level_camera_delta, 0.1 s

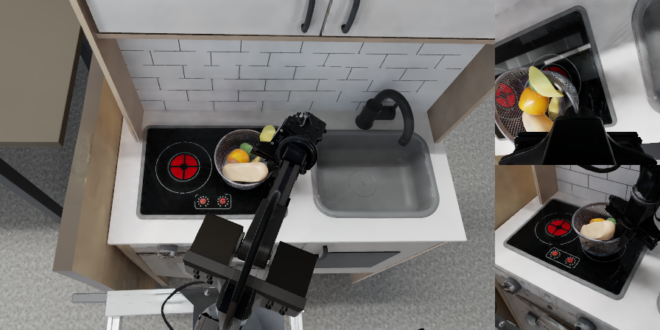R 72 634 274, -22 98 4, 93 22 -30, 4. Camera 774, 4 92 40, 100 -4 0

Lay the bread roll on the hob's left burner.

R494520512502499498496
